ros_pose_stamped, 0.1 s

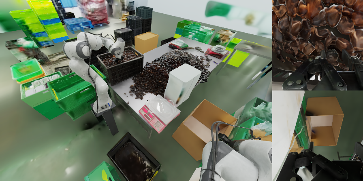R 345 -440 399, 48 2 -88, 0 100 2, 87. L 375 799 278, 0 38 -93, 100 2 0, 41. Camera -131 -254 994, 40 54 -74, 80 -60 0
right_pose: {position: {x: 0.3448, y: -0.4398, z: 0.3991}, orientation: {x: 0.002, y: 0.969, z: 0.012, w: 0.246}}
right_gripper: {position: 0.0874}
left_pose: {position: {x: 0.3755, y: 0.7988, z: 0.2783}, orientation: {x: -0.688, y: -0.700, z: -0.136, w: 0.136}}
left_gripper: {position: 0.0408}

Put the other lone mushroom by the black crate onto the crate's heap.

left_gripper: {position: 0.0405}
